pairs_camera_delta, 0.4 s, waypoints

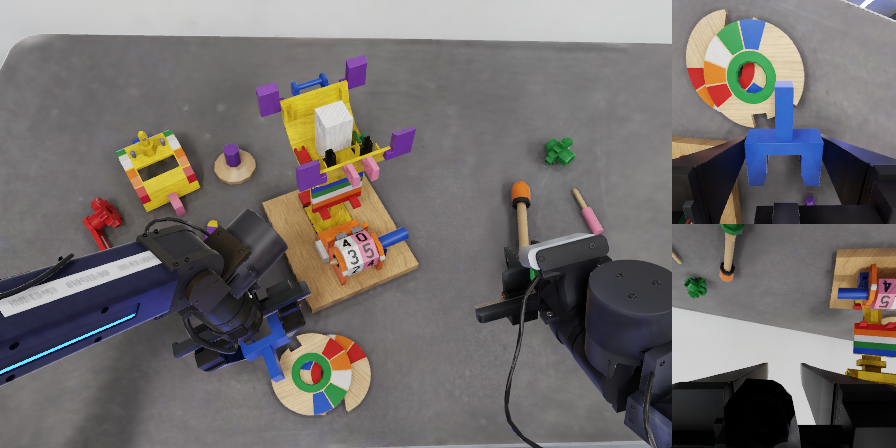R 209 31 562, -15 -49 86, -97 25 -3, 29. L -92 154 657, 21 50 84, -90 44 -4, 60. Camera 700, 2 -51 -86

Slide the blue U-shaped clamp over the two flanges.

R: position x=-60 y=+13 z=+2 rotation rx=+7.1 ry=-0.5 rz=-8.1 grip=-1 | L: position x=+45 y=-13 z=-3 rotation rx=-2.1 ry=+6.5 rz=-9.3 grip=-41
